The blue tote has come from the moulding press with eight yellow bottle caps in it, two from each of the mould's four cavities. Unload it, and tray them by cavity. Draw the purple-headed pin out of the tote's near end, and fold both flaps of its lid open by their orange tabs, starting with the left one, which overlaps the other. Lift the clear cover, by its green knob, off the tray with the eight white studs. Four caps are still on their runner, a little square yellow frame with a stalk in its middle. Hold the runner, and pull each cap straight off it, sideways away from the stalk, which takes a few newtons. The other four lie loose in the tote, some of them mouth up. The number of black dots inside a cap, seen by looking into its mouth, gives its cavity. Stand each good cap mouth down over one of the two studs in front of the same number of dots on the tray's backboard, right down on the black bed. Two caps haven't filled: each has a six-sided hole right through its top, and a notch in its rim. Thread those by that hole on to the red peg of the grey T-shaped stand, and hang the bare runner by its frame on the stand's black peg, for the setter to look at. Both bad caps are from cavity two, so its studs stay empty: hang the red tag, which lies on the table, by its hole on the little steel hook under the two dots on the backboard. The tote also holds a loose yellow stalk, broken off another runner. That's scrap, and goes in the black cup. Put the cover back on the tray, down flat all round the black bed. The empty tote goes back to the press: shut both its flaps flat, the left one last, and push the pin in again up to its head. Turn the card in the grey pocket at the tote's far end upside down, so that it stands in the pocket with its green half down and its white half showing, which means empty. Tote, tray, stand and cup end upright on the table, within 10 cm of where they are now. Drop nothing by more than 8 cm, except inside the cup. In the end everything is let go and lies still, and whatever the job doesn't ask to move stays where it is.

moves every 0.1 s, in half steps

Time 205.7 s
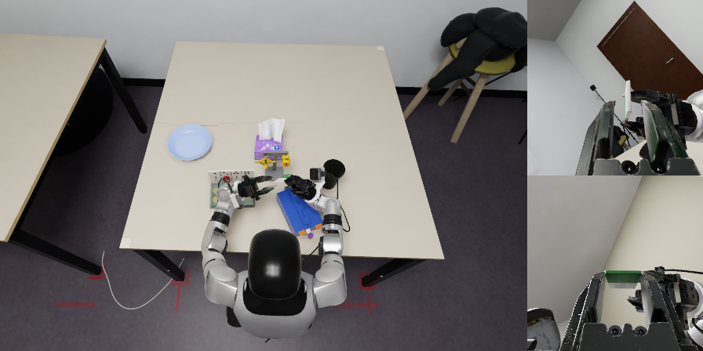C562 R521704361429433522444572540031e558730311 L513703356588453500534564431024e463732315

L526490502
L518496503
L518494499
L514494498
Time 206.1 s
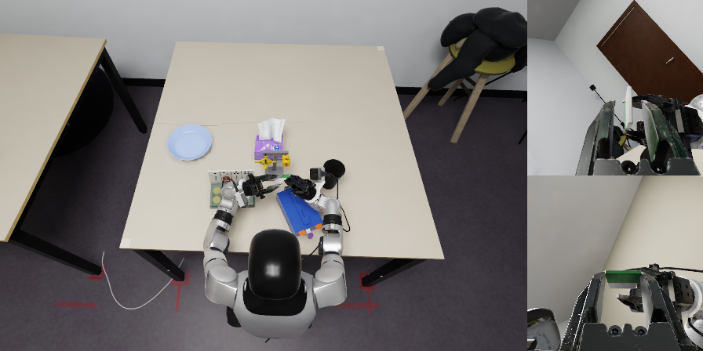C562 R521704361429433522444572540031e558730311 L516702356588453500534564431024e465731316

L510496497502502501477
L506498499502502501477
L503500500502500501490
hold
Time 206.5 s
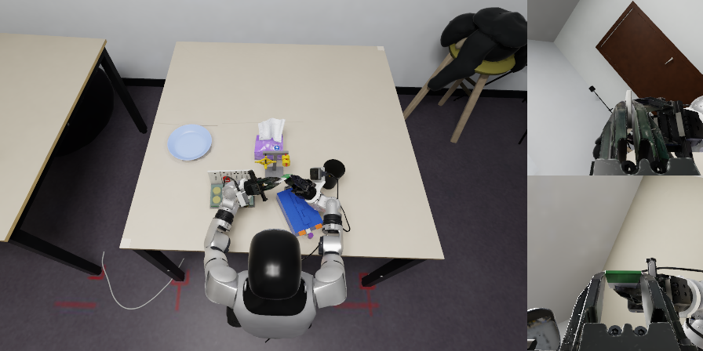C562 R521704361430433522444572541031e558730311 L517701356588453499534565431003e465731317

hold
hold
hold
hold
hold
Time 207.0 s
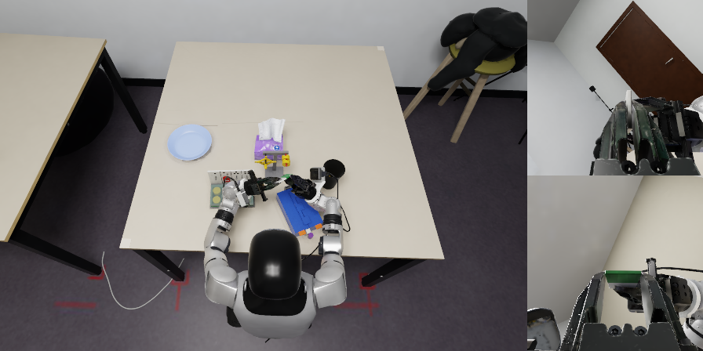C562 R521704361430433522444572541031e558730311 L517701356588453500534565432003e465731317

hold
R500500500500500500516
R500500500500500500516
R500500500500500500514
hold
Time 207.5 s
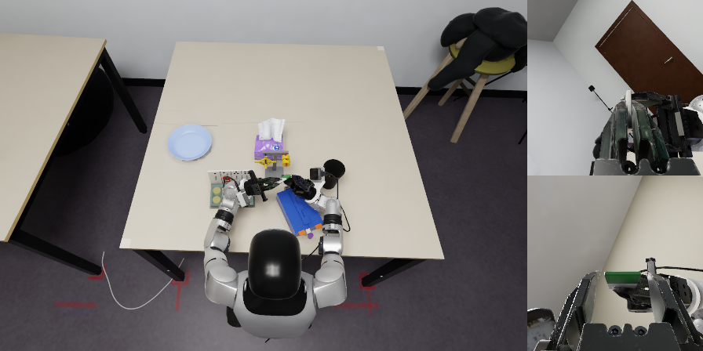C562 R521704361429433522444572540046e558730311 L517702356589454499533565432003e465731316

hold
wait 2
R520520493501504496500 L488500493496500502498
R541542483503510490500 L478500486492498504498
R534544486503508487500 L481496485492498504498
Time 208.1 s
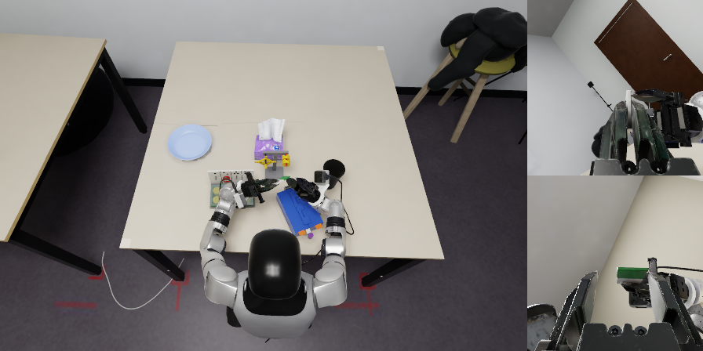C562 R526707359430433524445572542046e560731309 L514702355590456502533564430004e462732315

R521536486505516476500 L500508500484496511497
R513534487504522468500 L513522515475492519497
R515532487507528465500 L521536526468488526497
R519520489511530466500 L522540527464488528497
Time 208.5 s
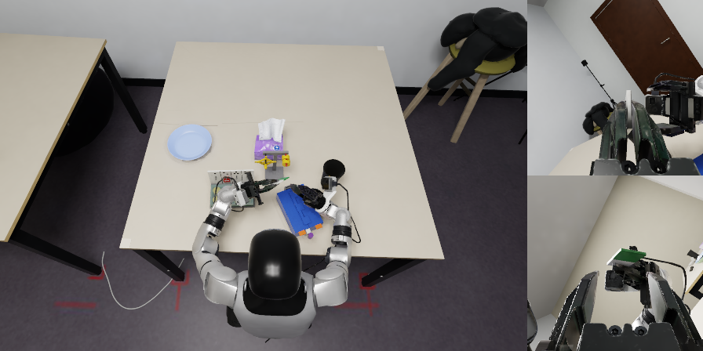C562 R528714357421447531465580549046e564735302 L516706357594468512530557423004e456731313

R519518489511532466500 L521542529464486528497
R520516487511532466500 L519544527464486528497
R518516486510532467500 L519542527465486526497
R517514485509532469500 L519540527465488526497
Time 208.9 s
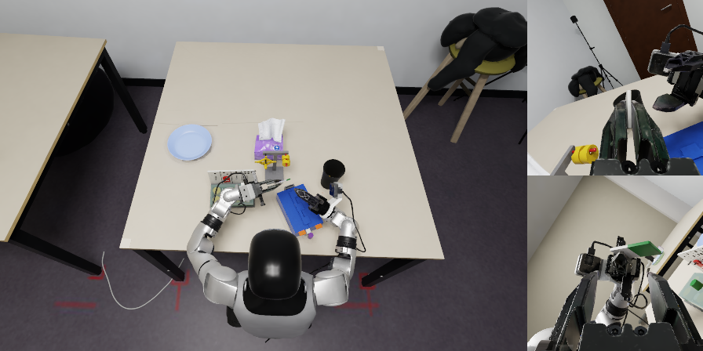C562 R530719355418463543493582557046e566739294 L519714362596488525527544414004e453729313

R512516484506532469500 L518538529464486528497
R508520483503532470500 L515538529464486528497
R500522480499532472500 L515540529464486528497
R494526478496532472500 L515540529465486526497
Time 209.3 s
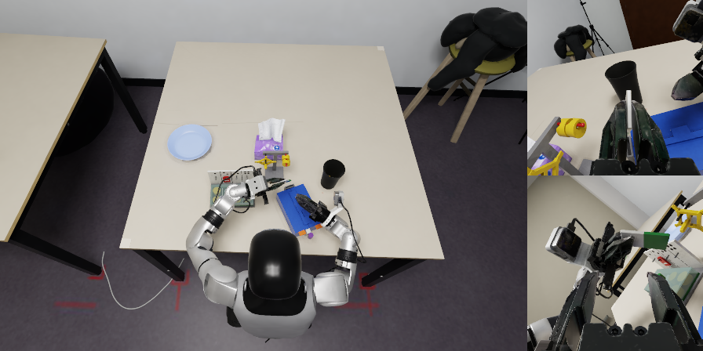C562 R530724352421480558520581556046e564743285 L522721366594511532527530409004e454724316

R481530475489532474500 L512542530463484525497
R471536475485534476500 L512540530463484525497
R462540474481534478500 L512542530462484526497
R459540474480530477500 L512540530465484526497
